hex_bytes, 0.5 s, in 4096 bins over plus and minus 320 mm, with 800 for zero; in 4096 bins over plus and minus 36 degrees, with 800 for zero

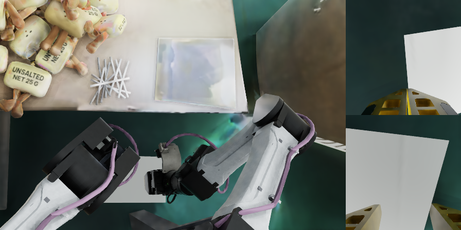R 241 1016 -7, -16 99 3, 98 15 12, 48. L 79 1027 5, 33 94 -3, 94 -34 -5, 0. Camera 710, 26 95 17, 96 -26 0

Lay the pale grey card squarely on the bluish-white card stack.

7EC7EE7F38649A579D7C5800800800800800800FFF
